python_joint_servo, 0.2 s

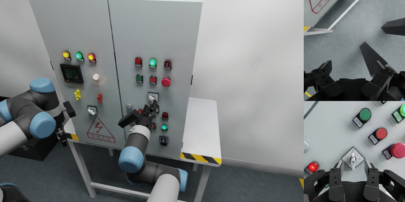R joints -184 -107 142 -215 -86 -46, 450 -131 446, 100 0 1, 0 -70 72, 42. L joints -204 -117 117 -88 -90 18, 320 252 291, -3 0 -100, -68 -74 2, 85. Camera -175 -277 965, 77 17 -61, 21 -98 -1
right.servo_j([-3.217, -1.873, 2.485, -3.756, -1.493, -0.798])
right.gripper.move(0.042)
left.servo_j([-3.568, -2.047, 2.042, -1.536, -1.575, 0.318])
left.gripper.move(0.085)

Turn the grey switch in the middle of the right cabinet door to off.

right.servo_j([-3.217, -1.873, 2.490, -3.754, -1.494, -0.799])
